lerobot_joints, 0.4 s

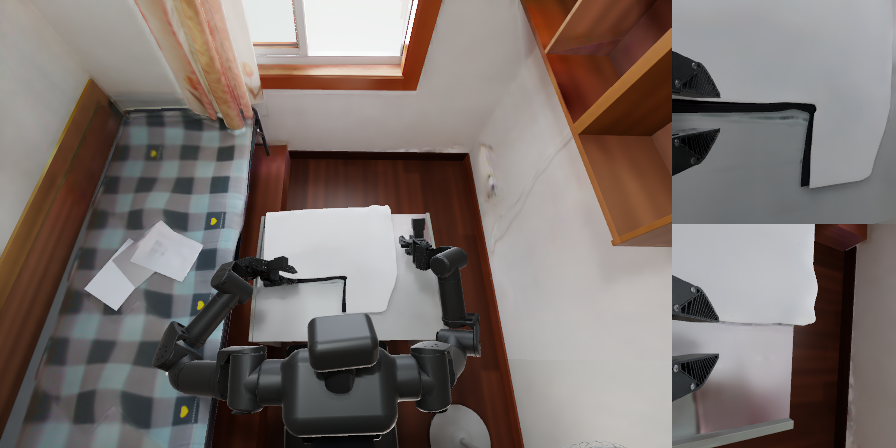R joints -16 -32 -2 -108 -71 80 -38, 520 -306 128, 58 3 -81, 5 -100 0, 30. L joints -9 58 -23 -124 4 36 -67, 356 179 131, 4 -57 -82, -100 -6 -1, 30. Camera 49 3 1367, 40 0 -92, -1 -100 0
{"right_j1.pos": -15.9, "right_j2.pos": -31.5, "right_j3.pos": -2.4, "right_j4.pos": -108.1, "right_j5.pos": -70.7, "right_j6.pos": 80.3, "right_j7.pos": -38.3, "right_grip.pos": 28, "left_j1.pos": -8.6, "left_j2.pos": 58.0, "left_j3.pos": -22.6, "left_j4.pos": -123.6, "left_j5.pos": 3.9, "left_j6.pos": 36.2, "left_j7.pos": -66.7, "left_grip.pos": 27}

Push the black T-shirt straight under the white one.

{"right_j1.pos": -15.9, "right_j2.pos": -31.5, "right_j3.pos": -2.3, "right_j4.pos": -108.0, "right_j5.pos": -70.8, "right_j6.pos": 80.3, "right_j7.pos": -38.2, "right_grip.pos": 29, "left_j1.pos": -8.6, "left_j2.pos": 58.0, "left_j3.pos": -22.6, "left_j4.pos": -123.6, "left_j5.pos": 4.0, "left_j6.pos": 36.1, "left_j7.pos": -66.7, "left_grip.pos": 28}
